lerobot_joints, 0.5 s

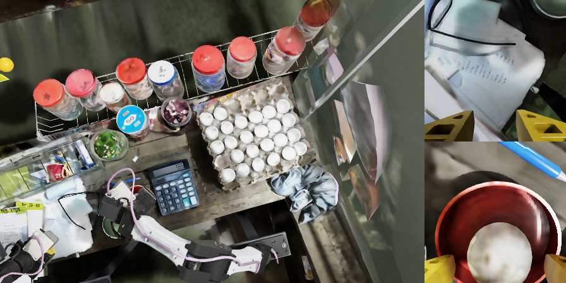R joints 56 124 91 -48 5 24, 264 47 38, 16 9 -98, 52 -85 1, 63. L joints 13 71 61 -75 14 68, 209 320 167, 15 -22 -96, -82 -57 1, 30. Camera 350 -231 1235, 4 -1 -100, -24 -97 0
{"right_j1.pos": 55.5, "right_j2.pos": 123.6, "right_j3.pos": 91.5, "right_j4.pos": -48.2, "right_j5.pos": 4.8, "right_j6.pos": 23.6, "right_grip.pos": 67, "left_j1.pos": 13.5, "left_j2.pos": 70.7, "left_j3.pos": 61.0, "left_j4.pos": -75.0, "left_j5.pos": 14.2, "left_j6.pos": 67.8, "left_grip.pos": 32}

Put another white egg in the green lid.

{"right_j1.pos": 51.0, "right_j2.pos": 109.6, "right_j3.pos": 90.7, "right_j4.pos": -61.6, "right_j5.pos": 6.4, "right_j6.pos": 20.6, "right_grip.pos": 68, "left_j1.pos": 13.5, "left_j2.pos": 70.7, "left_j3.pos": 61.0, "left_j4.pos": -75.0, "left_j5.pos": 14.2, "left_j6.pos": 67.8, "left_grip.pos": 32}
